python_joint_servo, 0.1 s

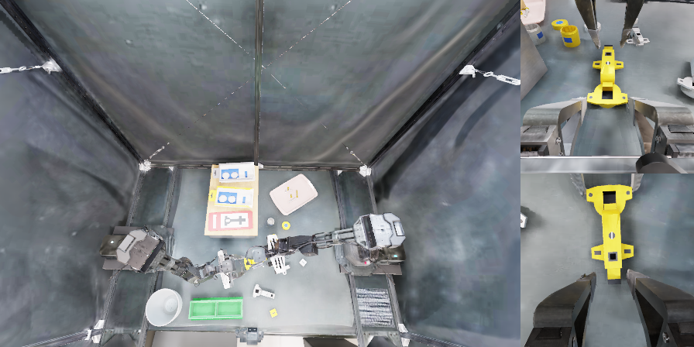R joints 3 9 32 12 25 -20, -38 -55 38, -11 39 -91, 97 23 -2, 29. L joints -25 22 49 -54 -47 20, -63 45 17, 24 -82 -52, -96 -28 -1, 49. Camera -164 1 1135, 44 -2 -90, 1 -100 3
right.servo_j([0.056, 0.154, 0.560, 0.208, 0.441, -0.354])
right.gripper.move(0.029)
left.servo_j([-0.443, 0.389, 0.846, -0.950, -0.823, 0.351])
left.gripper.move(0.049)

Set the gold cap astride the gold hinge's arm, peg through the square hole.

right.servo_j([0.085, 0.069, 0.595, 0.195, 0.450, -0.338])
right.gripper.move(0.030)
left.servo_j([-0.428, 0.358, 0.830, -1.003, -0.747, 0.427])
left.gripper.move(0.007)
